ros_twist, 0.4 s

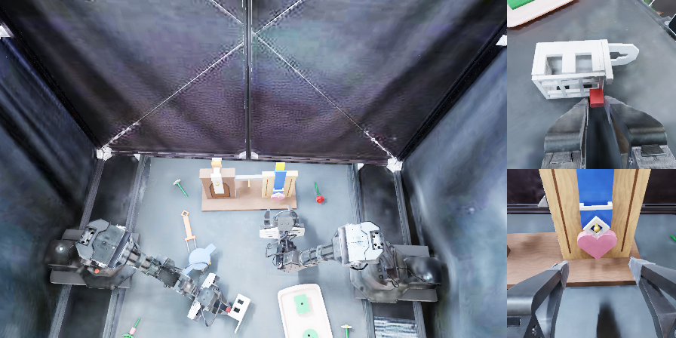R 191 -119 85, 96 8 -27, 9 -100 -1, 61. L -145 47 19, -33 -78 -53, -92 39 0, 13. Camera -240 -37 1267, 44 1 -90, 4 -100 1

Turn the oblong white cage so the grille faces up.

right_twist: {linear: {x: 0.000, y: 0.000, z: 0.000}, angular: {x: 0.00, y: 0.00, z: 0.00}}
right_gripper: {position: 0.062}
left_twist: {linear: {x: 0.005, y: -0.003, z: 0.112}, angular: {x: 0.08, y: 0.16, z: 0.18}}
left_gripper: {position: 0.000}
